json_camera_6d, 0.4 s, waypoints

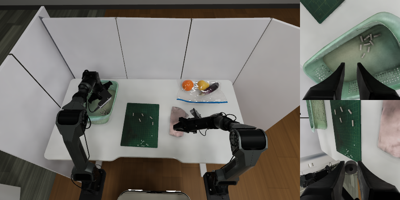R 146 151 939, -78 24 58, 61 51 61, 21. L -273 -13 1021, 4 43 90, -68 68 -29, 19. Camera 993, -2 -54 -84
{"right": {"position": [0.146, 0.151, 0.939], "rotation": [0.149, -0.827, 0.542, 0.607, 0.509, 0.610], "gripper": 0.021}, "left": {"position": [-0.273, -0.013, 1.021], "rotation": [0.737, 0.600, -0.312, -0.675, 0.677, -0.292], "gripper": 0.019}}

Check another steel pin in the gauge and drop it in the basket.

{"right": {"position": [0.146, 0.151, 0.939], "rotation": [0.149, -0.827, 0.542, 0.606, 0.509, 0.611], "gripper": 0.000}, "left": {"position": [-0.162, 0.014, 1.053], "rotation": [0.495, 0.751, -0.437, -0.868, 0.447, -0.216], "gripper": 0.020}}
